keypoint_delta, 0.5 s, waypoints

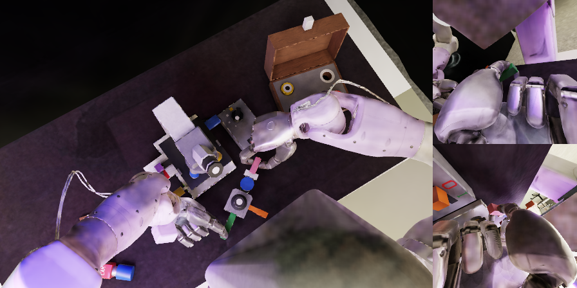R 102 872 127, -18 88 -44, 91 -2 -41, 13, tips -52 -84 193, -47 -102 193, -28 -76 100, -9 -79 93, 10 -87 83. L 19 867 -49, 79 5 -62, -13 99 -7, 20, tips -47 82 195, -47 111 195, -23 75 103, -3 77 97, 16 85 87. Camera 952, 0 98 20, 100 0 0

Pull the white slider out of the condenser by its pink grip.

R554530510493502511465503515t500500500i500500500 L500500500502485502498515499t500500500i500500500
